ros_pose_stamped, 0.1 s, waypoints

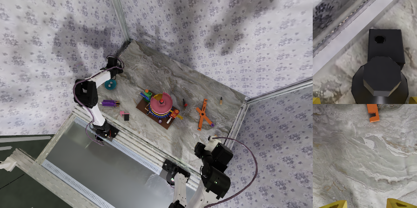R 223 -306 252, 38 2 -93, 4 -100 0, 27. L 442 509 26, 40 45 -80, 72 -70 -3, 61. Camera 168 -44 942, 20 11 -97, 50 -87 0
right_pose: {position: {x: 0.2234, y: -0.3056, z: 0.2517}, orientation: {x: -0.981, y: -0.019, z: -0.192, w: 0.005}}
right_gripper: {position: 0.0271}
left_pose: {position: {x: 0.4423, y: 0.5094, z: 0.0262}, orientation: {x: -0.876, y: -0.364, z: -0.285, w: 0.136}}
left_gripper: {position: 0.0613}

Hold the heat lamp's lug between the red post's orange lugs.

right_pose: {position: {x: 0.2232, y: -0.3056, z: 0.2517}, orientation: {x: -0.980, y: -0.018, z: -0.198, w: 0.005}}
right_gripper: {position: 0.0272}
left_pose: {position: {x: 0.4570, y: 0.5121, z: 0.0201}, orientation: {x: -0.877, y: -0.350, z: -0.307, w: 0.120}}
left_gripper: {position: 0.0616}
